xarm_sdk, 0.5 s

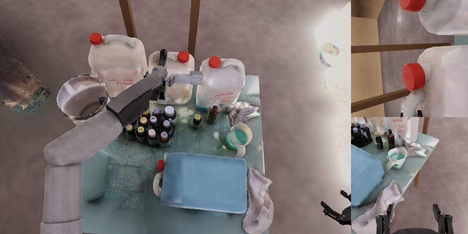R 262 -532 292, 71 40 -58, 50 -86 2, 70. L 767 62 315, 89 -2 -45, -45 2 -89, 22. Camera 146 -30 1109, 41 3 -91, 8 -100 0
right.set_servo_cartesian([261.5, -531.6, 291.5, 177.9, -54.7, 32.0])
right.set_gripper_position(850)
left.set_servo_cartesian([766.9, 61.7, 314.5, -116.8, 0.7, -91.4])
left.set_gripper_position(269)

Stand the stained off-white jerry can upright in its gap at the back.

left.set_servo_cartesian([768.8, 61.6, 314.0, -116.0, 0.7, -91.4])
left.set_gripper_position(0)
